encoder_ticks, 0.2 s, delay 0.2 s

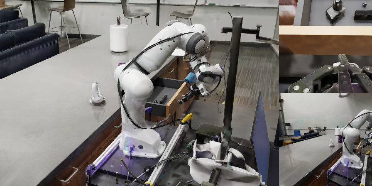R joints -131 47 22 -102 27 124 49, 579 -76 22, -3 67 -74, 100 0 -4, 0. Camera -1197 -534 865, 85 35 -39, 39 -92 0
561,2584,2296,885,2350,3455,2603,0

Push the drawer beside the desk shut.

552,2709,2325,968,2379,3443,2550,0
